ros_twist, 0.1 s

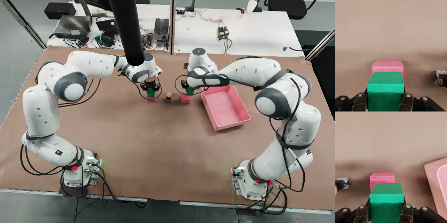R 506 -143 139, -1 2 -100, 2 -100 -2, 41. L 503 134 92, 0 2 -100, 3 -100 -2, 43. Camera -174 -23 1133, 45 2 -89, 6 -100 1

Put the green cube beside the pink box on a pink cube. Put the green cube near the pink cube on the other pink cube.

right_twist: {linear: {x: -0.004, y: 0.025, z: -0.036}, angular: {x: 0.00, y: 0.00, z: 0.00}}
right_gripper: {position: 0.001}
left_twist: {linear: {x: 0.003, y: -0.004, z: 0.001}, angular: {x: 0.00, y: 0.00, z: 0.00}}
left_gripper: {position: 0.003}
